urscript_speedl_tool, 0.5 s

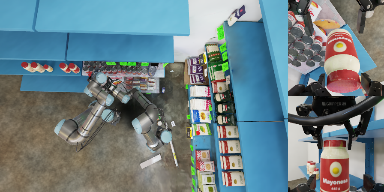R -343 1380 429, -81 0 58, 58 0 81, 88. L -402 1319 459, -48 81 35, -61 -2 -79, 70. Camera 1656, 5 98 20, 100 -5 0

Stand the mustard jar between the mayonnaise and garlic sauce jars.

speedl(in_tool([-0.001, 0.000, 0.000, 0.00, 0.00, 0.00]), a=5) # right
rq_move(0) # right
speedl(in_tool([-0.104, 0.094, 0.138, 0.03, 0.12, -0.05]), a=5) # left
rq_move(167) # left
